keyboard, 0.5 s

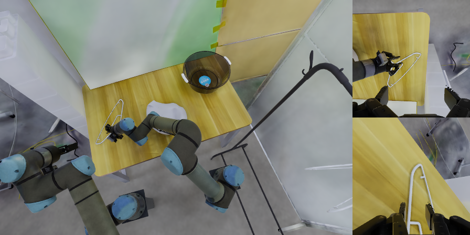R -462 1182 433, -61 78 10, -68 -59 45, 34. L -516 825 231, -6 88 46, -95 9 -30, 88. Camera 1250, 0 90 43, 100 0 0

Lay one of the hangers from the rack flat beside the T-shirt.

R> d54 r109 s17 z53 L> x1
